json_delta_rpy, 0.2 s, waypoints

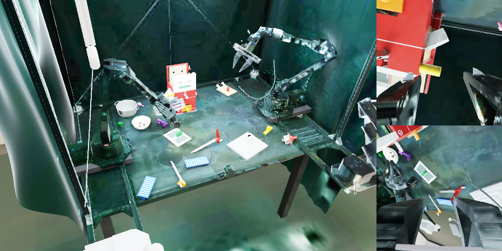R 80 -239 292, -6 59 -80, -49 -72 -50, 33. L 142 117 135, 90 -28 -34, 20 95 -25, 54. Camera -1021 484 936, 73 -30 -62, -38 -93 0

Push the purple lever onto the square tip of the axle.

{"right": {"position": {"x": 0.4, "y": 0.3, "z": 0.5}, "rotation": {"roll": -0.1, "pitch": 0.2, "yaw": -0.1}}, "left": {"position": {"x": -5.1, "y": 5.9, "z": 0.7}, "rotation": {"roll": -9.7, "pitch": 5.8, "yaw": 1.5}, "grip": 1.00}}
